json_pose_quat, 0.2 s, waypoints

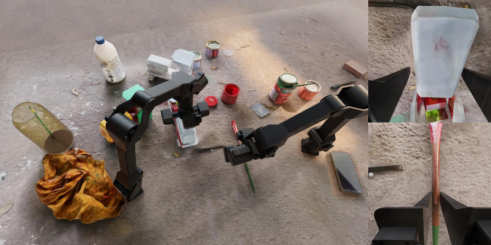R 35 -81 29, 30 -4 -95, -12 -99 1, 11. L 211 121 79, 0 0 -100, -2 100 0, 86. Camera -206 224 784, 50 -12 -86, -23 -97 0
{"right": {"position": [0.035, -0.081, 0.029], "rotation": [0.012, 0.987, -0.057, 0.151], "gripper": 0.011}, "left": {"position": [0.211, 0.121, 0.079], "rotation": [0.002, 0.008, -1.000, 0.001], "gripper": 0.086}}

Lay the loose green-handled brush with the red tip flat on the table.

{"right": {"position": [0.036, -0.084, 0.041], "rotation": [0.012, 0.987, -0.056, 0.151], "gripper": 0.000}, "left": {"position": [0.211, 0.121, 0.083], "rotation": [0.000, 0.008, -1.000, 0.001]}}
